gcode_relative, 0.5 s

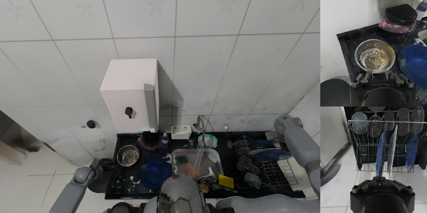R 342 -683 387, -5 -44 -90, 100 -8 -2, 4. L 353 404 176, 53 -33 -78, -42 -90 9, 35. Camera -67 41 1305, 65 3 -76, 1 -100 -3

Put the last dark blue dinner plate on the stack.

T1 G91 G1 X-8.1 Y105.4 Z53.3 A0.4 B-0.2 C-0.5 S0.0
T2 G91 G1 X0.0 Y0.0 Z0.0 A0.0 B0.0 C0.0 S36.1
